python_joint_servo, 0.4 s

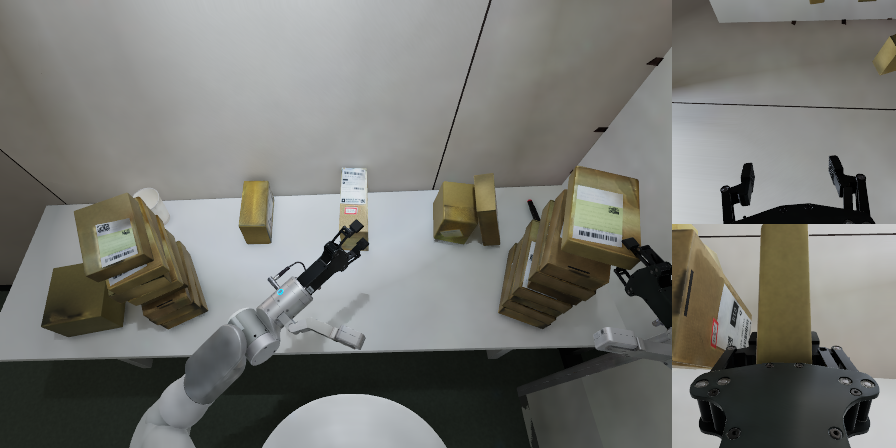R joints 88 122 -81 -111 8 -25 14, 406 -482 399, 96 25 -11, 11 2 99, 38. L joints -29 33 29 -131 37 11 -31, 436 -9 406, 67 -73 16, 6 -16 -99, 70. Camera 105 -3 1030, 50 5 -87, 2 -100 -4
right.servo_j([1.540, 2.130, -1.410, -1.935, 0.134, -0.443, 0.250])
right.gripper.move(0.038)
left.servo_j([-0.509, 0.576, 0.504, -2.289, 0.654, 0.194, -0.533])
left.gripper.move(0.070)

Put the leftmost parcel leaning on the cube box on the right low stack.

right.servo_j([1.539, 2.132, -1.454, -1.942, 0.098, -0.437, 0.201])
right.gripper.move(0.000)
left.servo_j([-0.504, 0.568, 0.500, -2.289, 0.658, 0.189, -0.538])
left.gripper.move(0.071)
